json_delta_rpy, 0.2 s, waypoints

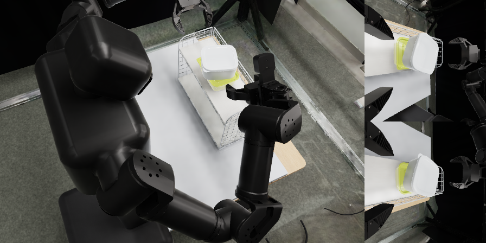R 448 18 315, 3 82 -57, 100 -5 -1, 93. L 420 273 317, -5 -82 -57, -100 6 1, 92. Camera 14 -466 1116, 22 46 -86, 91 -42 0

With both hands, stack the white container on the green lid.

{"right": {"position": {"x": -8.6, "y": -25.9, "z": 19.3}, "rotation": {"roll": -0.2, "pitch": -0.2, "yaw": 0.0}, "grip": 1.00}, "left": {"position": {"x": -4.6, "y": 28.8, "z": 18.6}, "rotation": {"roll": 0.1, "pitch": -0.6, "yaw": 0.4}, "grip": 1.00}}
